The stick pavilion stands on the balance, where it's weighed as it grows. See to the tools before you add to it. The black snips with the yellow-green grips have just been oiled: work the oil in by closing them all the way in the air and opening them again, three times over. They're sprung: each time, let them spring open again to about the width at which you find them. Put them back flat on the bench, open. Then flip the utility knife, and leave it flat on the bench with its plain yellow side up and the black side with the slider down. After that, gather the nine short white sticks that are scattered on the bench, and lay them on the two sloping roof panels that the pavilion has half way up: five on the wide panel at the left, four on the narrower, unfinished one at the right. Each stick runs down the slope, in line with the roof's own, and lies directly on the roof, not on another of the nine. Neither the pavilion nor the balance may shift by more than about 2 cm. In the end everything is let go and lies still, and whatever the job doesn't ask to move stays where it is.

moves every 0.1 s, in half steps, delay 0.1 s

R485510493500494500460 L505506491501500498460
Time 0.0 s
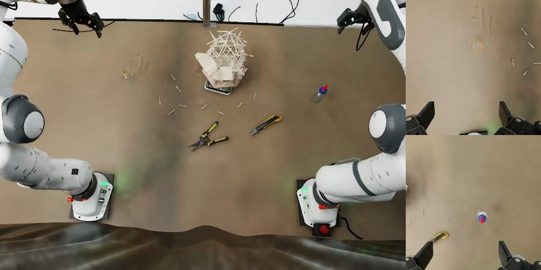C571 R636711423497600499600503496090e629652306 L384712422499600490598499482089e367651310

R469518486500488500460 L513512482499500497460
R441534474500476500460 L527524467500498493460
R428542465503468499463 L536530461501498491460
R409556456503456499473 L546538455502498489460
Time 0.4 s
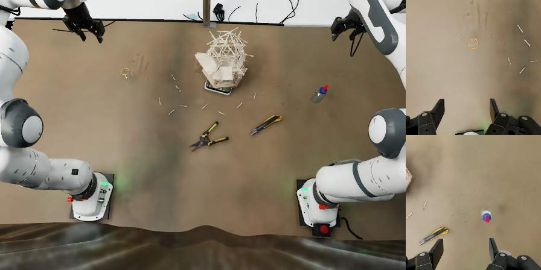C571 R627716420497600497600503509062e627651302 L388715418502599489598496482062e367650307

R400564453503446499483 L554542453500498488460
R396566451502440501492 L562544456499496486460
R400566453502438501500 L563544459500496484462
R403564452502434501500 L565542462500496484472
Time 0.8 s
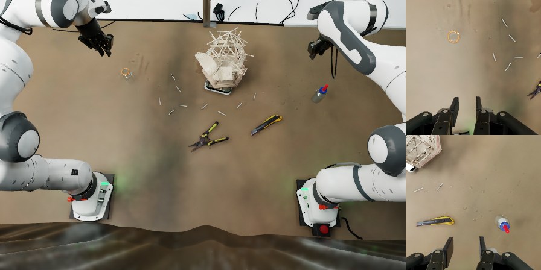C571 R609727411499600497590502544040e624650294 L398723410510599489598488484028e368649299

R399564455503432499500 L565542462500496484482
R397566454502430501500 L567542466501496482492
R400566453502428501500 L567540466501496482500
R402566454502428501500 L567540466501498482500
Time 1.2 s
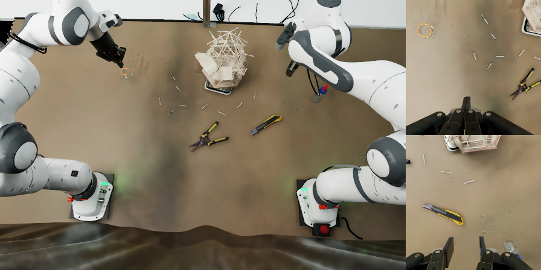C571 R584743400500600497550502587040e621649291 L414733401524596489596475486000e368649293

R400566456502428501500 L568540469500498481500
R399570457502428501500 L567540471501496479500
R401570458502430501500 L569540472501496479500
R403570460502432501500 L570538470501498482500
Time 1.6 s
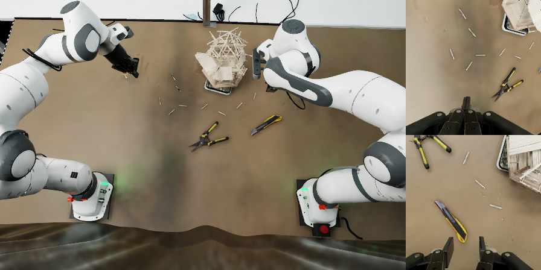C571 R563757390501600498497502600040e618650293 L428741395537592489592462488000e368649290

R401570458502434501500 L572540471501498482500
R403570460502440501500 L572538474501498482500
R403572460502444501500 L571540475500498481500
R402572461502448501500 L570540477500498481500
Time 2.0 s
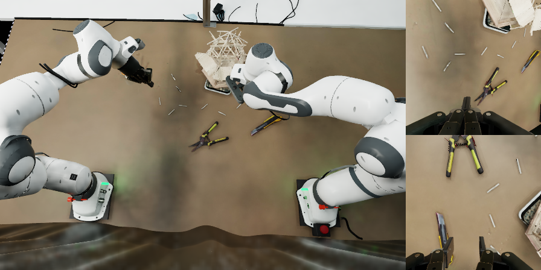C571 R542772380501600499450501587040e612652300 L443749389549587490586450489000e369649289

R402574461500452500500 L572540478501496482500
R404576462500470500500 L573540477500496484500
R405576463500486500500 L574538475500498484500
R409582465 L571538480502498485500
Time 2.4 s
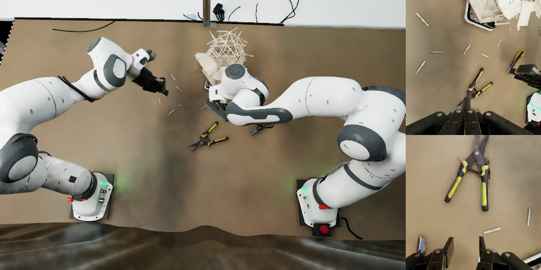C571 R524786372501600499428501570040e604657311 L456756384558581491581441491000e371649293

R409586465 L571540480502498485500
R430578476 L563534482502498489500
R452568487 L552528487501498491500
R476542497 L534514495
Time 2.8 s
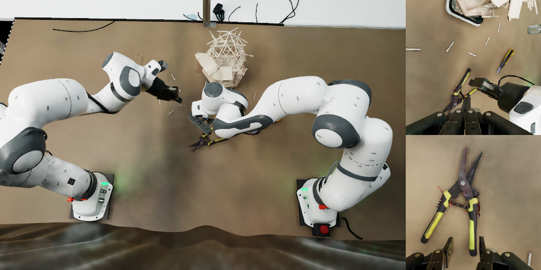C571 R505805363501600499427501568040e592668322 L472765378566575492574434491000e375650300

R484528500 L524510496
R493510500 L510504499
L504502500
hold
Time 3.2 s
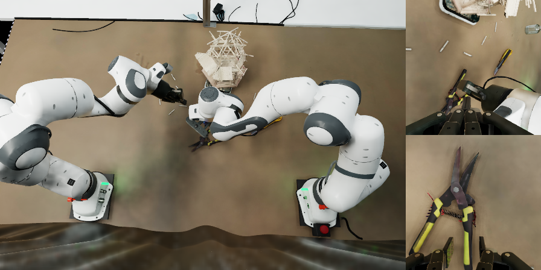C571 R503810362501600499427501568040e588672325 L476767378567574492573432491000e377651303

hold
R501514503502502501500
R502528501502504501500
R503538499
R500534500
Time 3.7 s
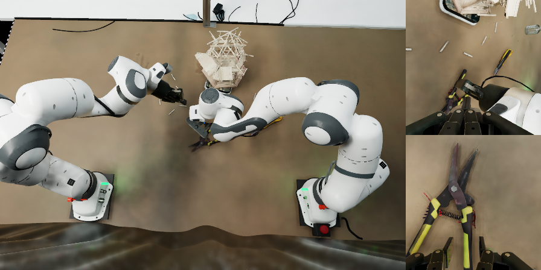C571 R503813363500600500428501569040e587673325 L476767378567574492573432492000e377651303

R499518502
R497510501
R497504501500500500461
R499504502500500500461
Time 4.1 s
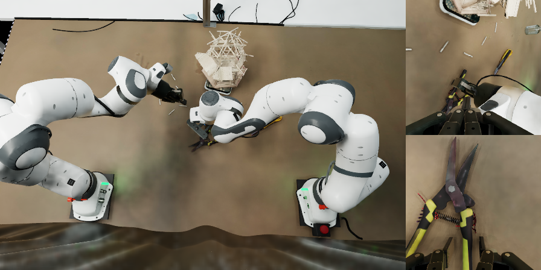C571 R503817362500600500428500569038e586675327 L476767378567574492573432492000e377651303

R499502502500500500464
R499502502500500500474
R498500499500500500484 L506504494500500496500
R498500499500500500484 L511510490500500493500
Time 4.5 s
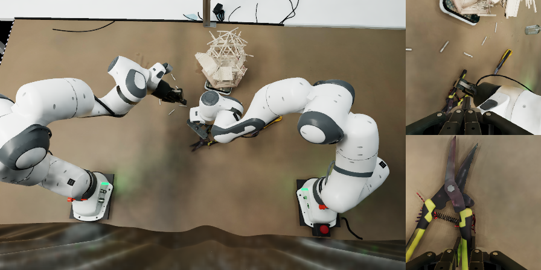C571 R503818363500600500428500569017e586676327 L476767378567574492573432492000e377651303

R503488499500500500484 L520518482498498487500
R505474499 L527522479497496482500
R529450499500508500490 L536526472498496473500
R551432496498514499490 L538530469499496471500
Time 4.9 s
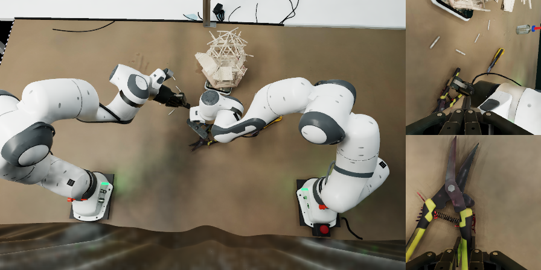C571 R504815363500600500429500570017e587674326 L481771373575566492565424494000e379652306

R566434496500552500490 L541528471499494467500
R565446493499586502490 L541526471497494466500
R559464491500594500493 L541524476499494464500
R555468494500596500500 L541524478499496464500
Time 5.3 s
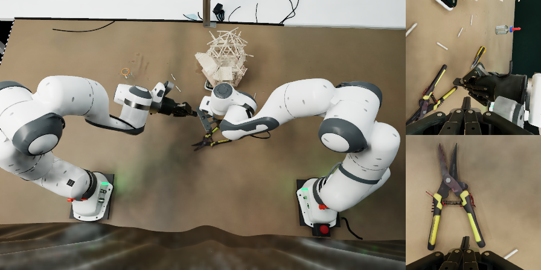C571 R514804363500600500459500591000e595664318 L488776367587549494549413497000e382654312

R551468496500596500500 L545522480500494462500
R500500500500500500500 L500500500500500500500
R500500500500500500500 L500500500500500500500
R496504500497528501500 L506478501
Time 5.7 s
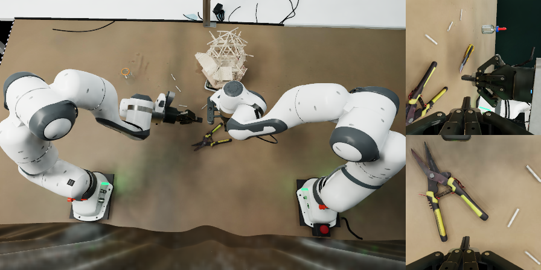C571 R521799362500600500505500600000e600659311 L494781364594534496534406499000e386659323

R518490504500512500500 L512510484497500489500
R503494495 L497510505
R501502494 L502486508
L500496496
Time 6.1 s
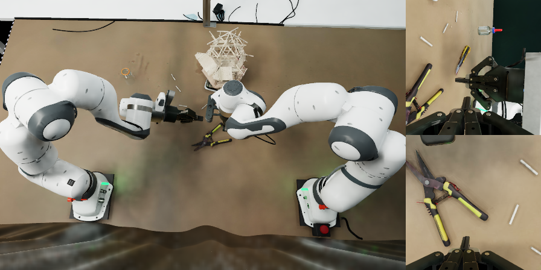C571 R522799363500600499514501599000e599659312 L495780364595530496530405500000e386659323

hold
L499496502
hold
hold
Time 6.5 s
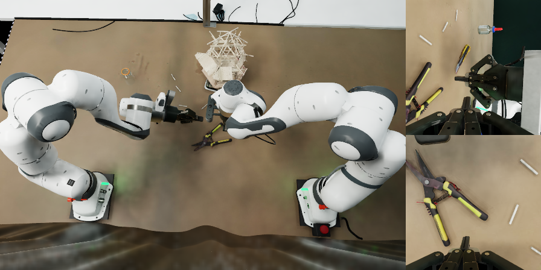C571 R522799363500600499513501599000e600659312 L495780363595531496531405500000e386658322

hold
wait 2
R491504499501486498540 L486496501
R479506499501474498540 L469492500
R466510498500456500536 L441486501
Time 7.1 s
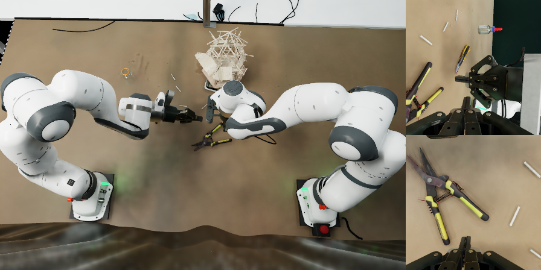C571 R521799362500600499506501600008e599659312 L493780363595531496531405500000e385658321

R462514500500440500527 L425482501
R462520500500428500518 L404476500
R460526501500420500509 L398474499
R464532501500432500500 L409478499
